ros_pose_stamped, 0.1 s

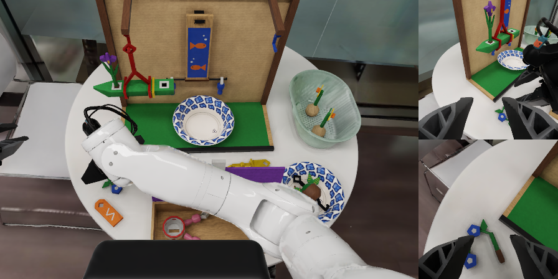R 418 163 125, 55 24 -80, 59 -79 17, 37. L 387 312 271, 63 -61 -47, -69 -72 0, 30. Camera 3 -3 847, 53 -8 -84, -6 -100 6
right_pose: {position: {x: 0.4179, y: 0.1627, z: 0.1249}, orientation: {x: -0.892, y: -0.323, z: -0.315, w: 0.021}}
right_gripper: {position: 0.0373}
left_pose: {position: {x: 0.3870, y: 0.3125, z: 0.2706}, orientation: {x: 0.796, y: -0.319, z: 0.476, w: 0.194}}
left_gripper: {position: 0.0301}

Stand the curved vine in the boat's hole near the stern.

right_pose: {position: {x: 0.4062, y: 0.1611, z: 0.1056}, orientation: {x: -0.904, y: -0.345, z: -0.252, w: 0.023}}
right_gripper: {position: 0.0378}
left_pose: {position: {x: 0.3870, y: 0.3124, z: 0.2708}, orientation: {x: 0.796, y: -0.319, z: 0.477, w: 0.194}}
left_gripper: {position: 0.0305}
